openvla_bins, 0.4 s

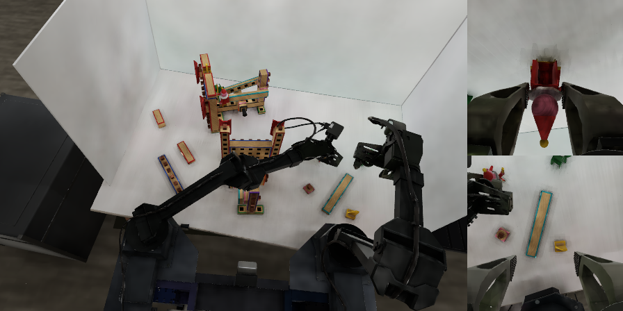R 411 45 843, 6 36 93, 91 37 -20, 66. L 343 -5 1100, 27 7 96, -81 -51 27, 34. Camera 996, 1 -50 -87

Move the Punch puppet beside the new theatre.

128 128 128 128 128 128 253 128 131 131 129 128 128 0
